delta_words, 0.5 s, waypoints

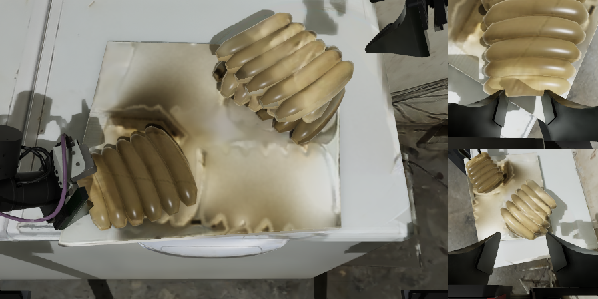R 222 470 394, -83 54 15, 18 1 98, 87. L -234 725 212, 68 66 32, 45 -2 -89, 57. Camera 773, 1 93 38, 100 -2 0

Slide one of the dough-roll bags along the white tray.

R right 0 tipaway 0 L down 1 near 3 cw 2 tipright 1 open 1
